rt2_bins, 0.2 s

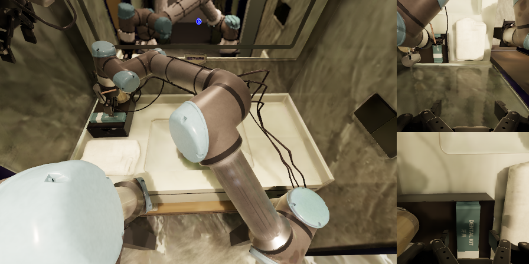R 485 376 146, 0 26 -97, -100 1 0, 68. L 319 418 523, 0 37 -93, -100 0 0, 88. Camera -113 4 751, 60 -5 -80, -5 -100 2

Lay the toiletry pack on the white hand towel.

0 128 129 122 128 128 128 68 128 128 128 128 128 128 0
